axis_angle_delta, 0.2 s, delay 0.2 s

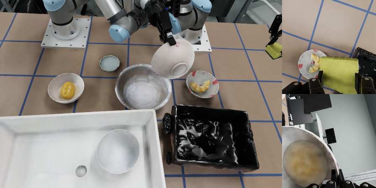R 431 149 376, 95 31 -5, 11 -18 98, 7. L 435 505 367, -1 0 -100, 94 35 -1, 47. Camera 870 18 798, -50 6 -86, 1 100 6

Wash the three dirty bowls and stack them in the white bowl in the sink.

right position: 0.7 0.1 -0.6; rotation: 0.52 0.85 0.03 2.8; gripper: 0.0
left position: 0.0 0.1 0.0; rotation: 0.83 -0.53 -0.14 0.4; gripper: 0.7
